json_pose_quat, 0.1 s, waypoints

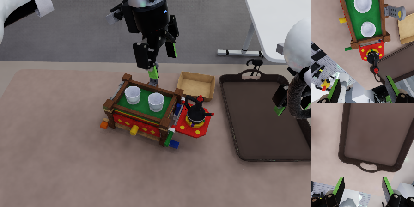R 425 -414 221, 0 0 -100, 27 -96 0, 78. L 459 -60 335, -13 -22 -97, 87 -50 0, 87. Camera 12 -52 743, 63 2 -78, 3 -100 0
{"right": {"position": [0.425, -0.414, 0.221], "rotation": [0.000, -0.991, -0.137, 0.001], "gripper": 0.078}, "left": {"position": [0.459, -0.060, 0.335], "rotation": [0.065, 0.858, 0.496, -0.111], "gripper": 0.087}}

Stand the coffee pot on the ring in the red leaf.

{"right": {"position": [0.425, -0.414, 0.222], "rotation": [0.000, -0.990, -0.138, 0.000], "gripper": 0.077}, "left": {"position": [0.459, -0.059, 0.337], "rotation": [0.057, 0.860, 0.494, -0.111]}}
